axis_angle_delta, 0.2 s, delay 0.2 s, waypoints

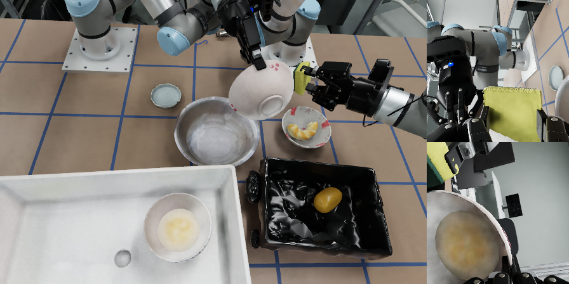R 433 148 376, 93 33 -15, 20 -15 97, 6. L 405 270 315, -53 -83 -17, 3 19 -98, 47. Camera 870 18 798, -50 6 -86, 1 100 6

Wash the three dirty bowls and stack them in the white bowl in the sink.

right position: 0.0 0.0 0.0; rotation: 0.14 -0.94 -0.32 0.2; gripper: 0.0
left position: -0.3 0.6 0.2; rotation: 0.19 -0.19 -0.96 0.4; gripper: 0.7
